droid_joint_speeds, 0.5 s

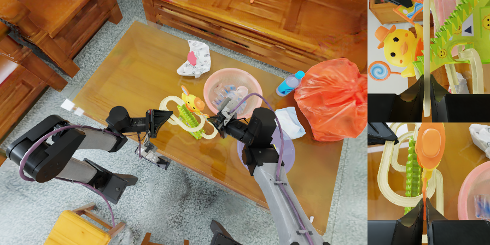R joints 26 105 72 5 -48 -23, 386 6 393, 21 93 -32, 98 -21 3, 2. L joints -7 97 18 72 53 98, 345 154 361, 50 -86 -7, 1 9 -100, 7. Camera 151 -3 986, 29 14 -95, 44 -90 0

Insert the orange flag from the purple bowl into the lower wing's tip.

[0.00, 0.00, -0.01, 0.01, 0.01, -0.01, 0.57, 0.00, 0.00, 0.00, 0.00, 0.00, 0.00, 1.00]
